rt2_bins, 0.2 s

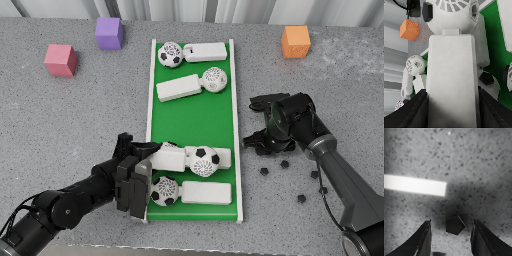R 335 -167 25, 7 2 -100, 17 -99 -1, 37. L 255 91 156, 56 -63 -54, -64 9 -77, 44. Camera -1 0 850, 42 2 -91, 3 -100 -1

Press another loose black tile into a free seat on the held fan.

0 128 128 128 128 128 128 161 128 128 128 128 128 128 255
